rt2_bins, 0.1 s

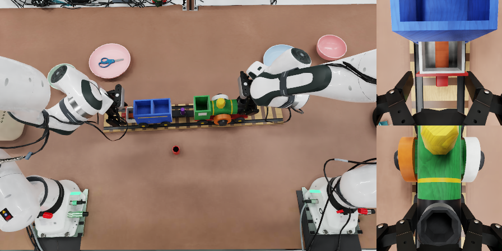R 359 -200 83, -2 34 -94, 100 5 0, 63. L 340 294 50, 0 -35 -94, -100 -3 1, 84. Camera -94 16 1035, 36 1 -93, -1 -100 -1

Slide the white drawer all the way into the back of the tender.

0 128 128 128 128 128 128 189 128 130 128 126 128 128 11
